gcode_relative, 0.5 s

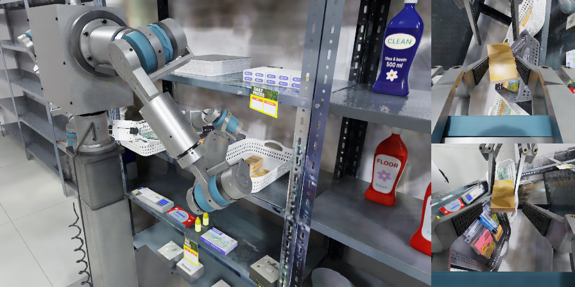R 326 -30 156, 25 86 -44, 21 39 90, 79. L 309 21 139, 85 -50 -14, -28 -22 -93, 53. Camera -352 -954 551, 65 67 -37, 72 -69 1

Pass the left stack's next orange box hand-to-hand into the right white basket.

T1 G91 G1 X-3.8 Y12.9 Z-2.4 A0.8 B-0.2 C-0.3 S73.7
T2 G91 G1 X0.0 Y0.0 Z0.0 A0.0 B0.0 C0.0 S43.0
